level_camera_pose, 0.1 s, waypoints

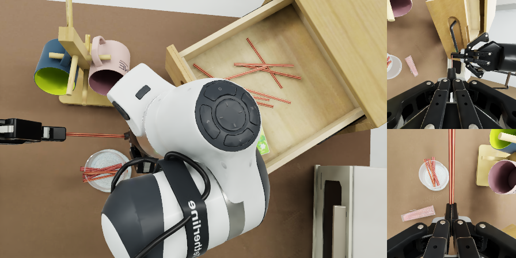R -48 685 53, -34 94 0, -1 0 100, 3. L -161 633 51, 87 50 1, 50 -87 1, 2. Camera 1010, 9 99 10, 100 -9 0
R488671263466594500499500600003 L460658263587550501550413501002

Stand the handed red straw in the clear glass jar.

R488671263466594500500500600002 L460658263586551500551414501000
